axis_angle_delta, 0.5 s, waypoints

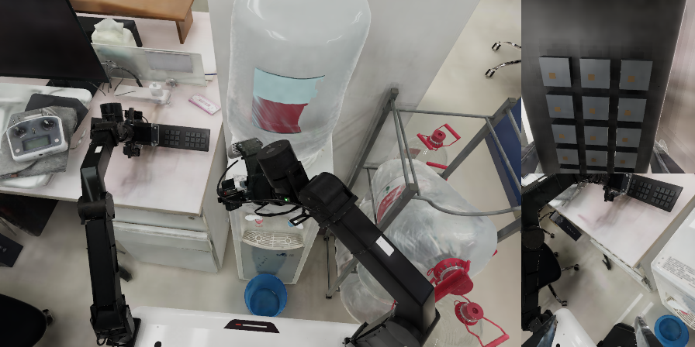R 261 36 348, 35 69 -63, 61 -68 -41, 62. L 632 438 50, 64 -4 -77, -77 3 -64, 81. Camera -81 -44 932, 55 3 -84, 8 -100 1

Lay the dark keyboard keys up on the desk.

right position: 0.0 0.0 0.0; gripper: 6.2
left position: 0.8 0.2 -0.4; rotation: -0.13 -0.99 0.07 0.8; gripper: 4.0
